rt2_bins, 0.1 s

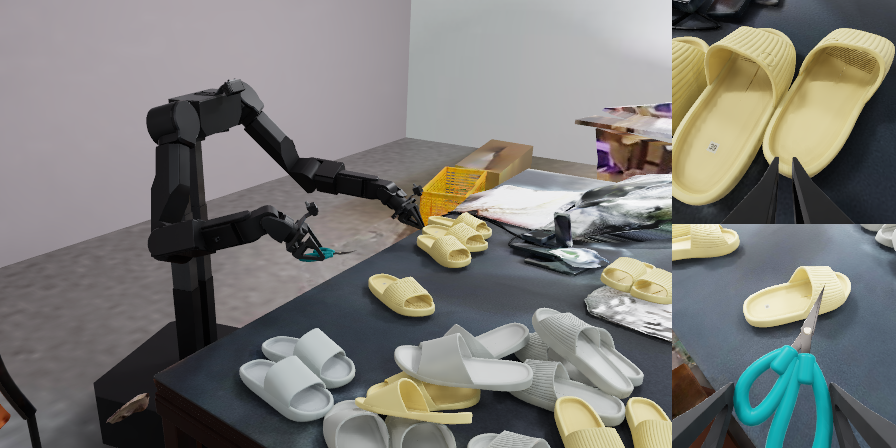R 501 -289 149, 71 37 -60, 46 -89 -1, 72. L 670 233 66, 78 -16 -61, -20 -98 -1, 10. Camera 1077 -1726 795, -32 88 -34, 94 34 0

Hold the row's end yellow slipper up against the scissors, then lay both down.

0 128 128 128 128 128 128 127 129 128 129 128 128 128 229
